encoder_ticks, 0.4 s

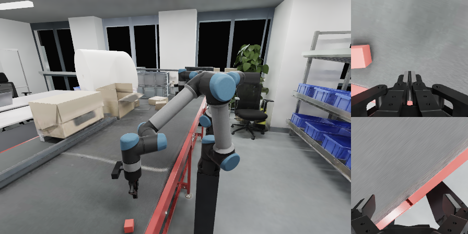R joints -205 -117 117 -90 -90 17, 327 -304 295, -1 -1 -100, -66 -75 1, 85. L joints -141 -77 113 -126 -90 20, 315 723 95, 0 -1 -100, 32 -95 0, 1. Camera -24 1265 701, 24 -91 -34, -97 -26 0
-282,719,3377,1028,1020,2238,85,442,1176,3339,611,1024,2278,1

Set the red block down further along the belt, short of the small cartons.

-282,719,3377,1028,1020,2238,85,475,1207,3296,623,1024,2299,48
